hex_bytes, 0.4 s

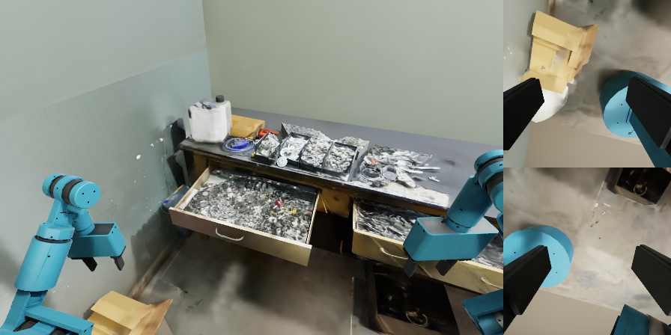R 413 529 324, 1 100 -1, 100 -1 4, 72. L -424 638 404, 1 100 -2, 100 -1 3, 72. Base. Camera 628, 0 58 81, 100 0 0

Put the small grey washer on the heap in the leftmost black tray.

7F680069F8007F98050007FC80B6A27FC7FD7FA000800800800
